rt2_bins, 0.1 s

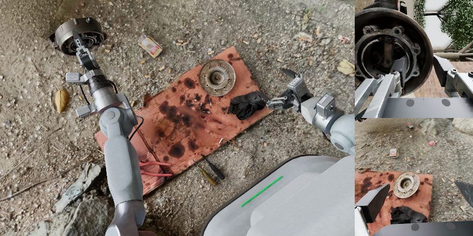R 308 -220 255, 82 10 -56, 12 -99 1, 101. L 747 186 308, 98 -18 -3, 3 -2 100, 40. Camera 281 149 1283, 9 -7 -99, -58 -81 0

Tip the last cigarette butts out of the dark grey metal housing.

0 128 128 128 128 128 128 0 122 126 120 129 136 121 255
